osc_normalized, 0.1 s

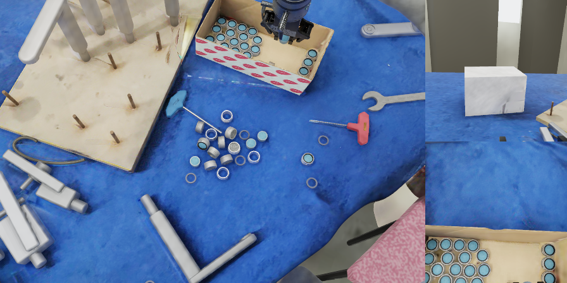R 443 -390 113, 12 -28 -95, -91 -41 0, 21. L 425 333 203, 93 -25 -27, -25 -97 4, 63. Camera 216 35 742, 26 -26 -93, -71 -70 0

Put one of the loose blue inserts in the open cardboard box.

[0.040, -0.029, -0.068, -0.046, -0.018, 0.004, 1.00, 0.000, 0.000, 0.000, 0.000, 0.000, 0.000, -1.00]
